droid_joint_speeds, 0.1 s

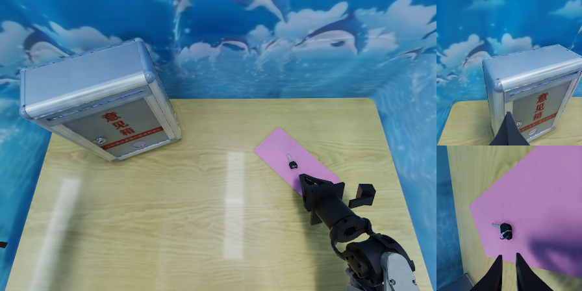R joints 17 -5 -1 105 -95 -14 -39, 506 -215 42, 74 18 -65, -63 -15 -76, 13. L joints -24 7 10 -133 10 32 7, 481 284 310, 98 -6 -21, -6 -100 1, 0. Camera 414 -7 548, 34 1 -94, 0 -100 -2

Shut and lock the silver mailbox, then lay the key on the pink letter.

[0.17, 0.00, -0.08, 0.51, -0.12, -0.01, -0.37, 0.87, 0.00, 0.00, 0.00, 0.00, 0.00, 0.00, 0.00, 1.00]
